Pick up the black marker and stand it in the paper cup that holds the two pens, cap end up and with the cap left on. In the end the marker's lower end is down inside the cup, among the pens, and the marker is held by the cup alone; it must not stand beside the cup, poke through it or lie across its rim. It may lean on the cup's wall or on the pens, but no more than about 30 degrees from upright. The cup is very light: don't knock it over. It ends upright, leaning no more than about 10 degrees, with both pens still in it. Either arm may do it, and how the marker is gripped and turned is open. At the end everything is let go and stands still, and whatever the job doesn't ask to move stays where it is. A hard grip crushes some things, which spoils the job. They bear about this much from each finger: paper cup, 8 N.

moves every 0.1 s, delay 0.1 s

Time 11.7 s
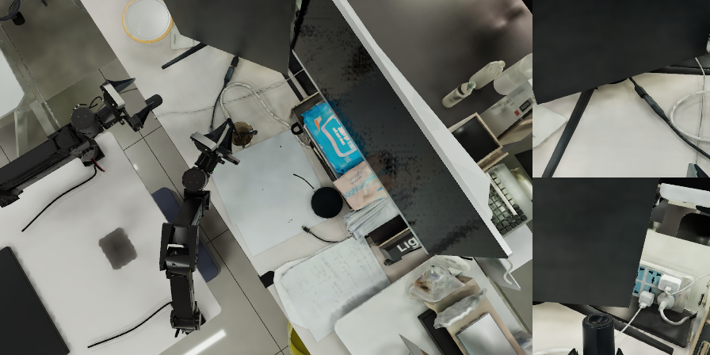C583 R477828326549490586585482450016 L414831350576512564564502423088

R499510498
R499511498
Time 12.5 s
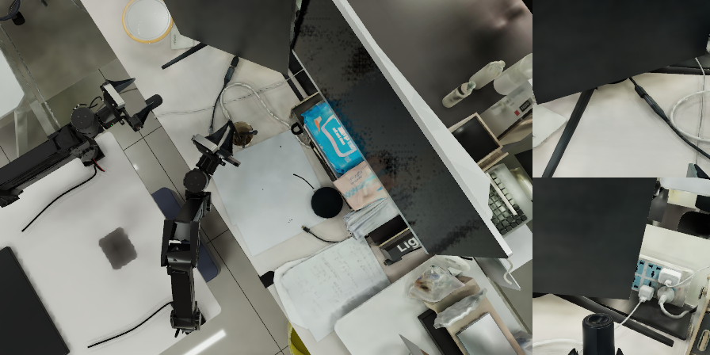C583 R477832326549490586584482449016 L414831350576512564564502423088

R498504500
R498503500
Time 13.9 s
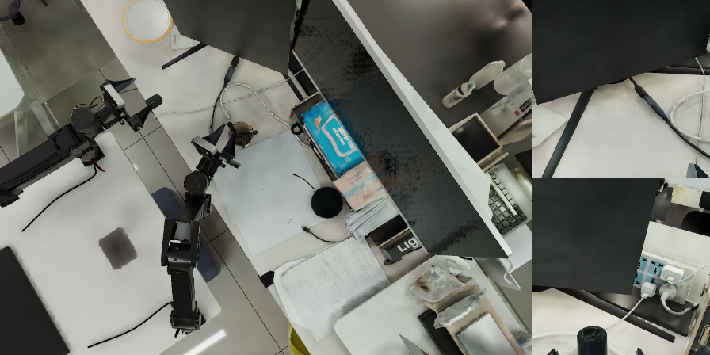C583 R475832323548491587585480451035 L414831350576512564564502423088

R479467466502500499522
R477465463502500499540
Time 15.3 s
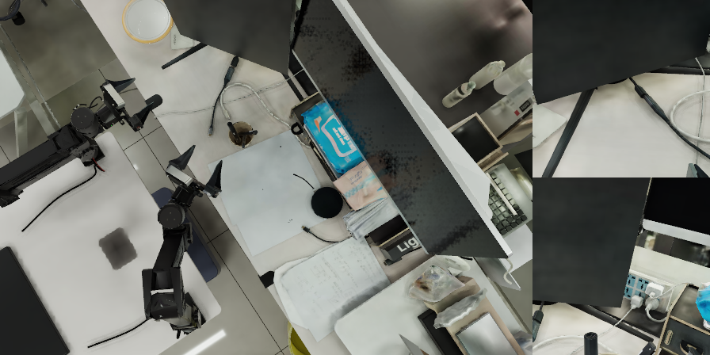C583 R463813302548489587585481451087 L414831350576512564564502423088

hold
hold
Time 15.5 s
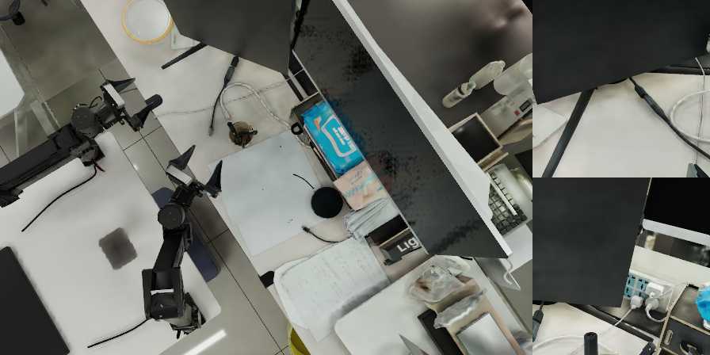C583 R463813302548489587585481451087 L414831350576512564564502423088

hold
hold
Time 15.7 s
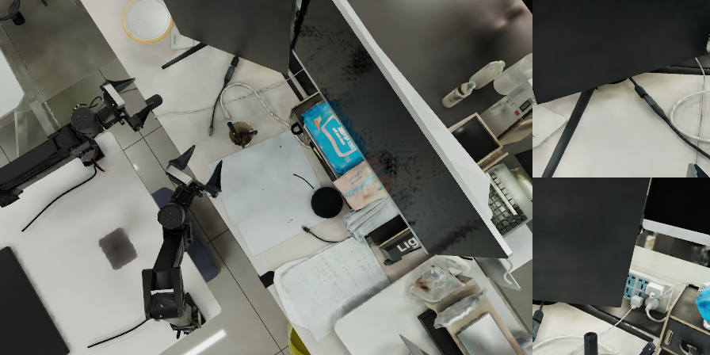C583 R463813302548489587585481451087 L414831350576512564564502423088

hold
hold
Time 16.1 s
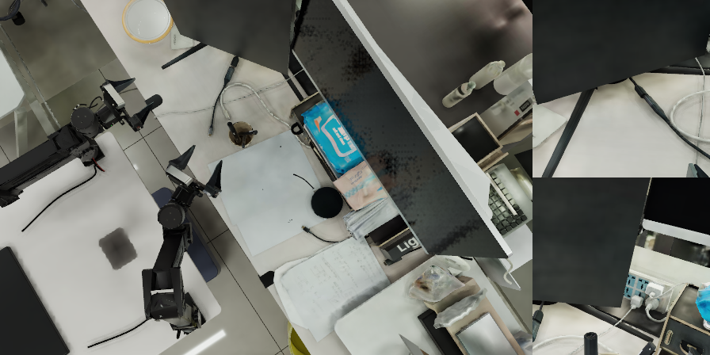C583 R463813302548489587585481451087 L414831350576512564564502423088

done
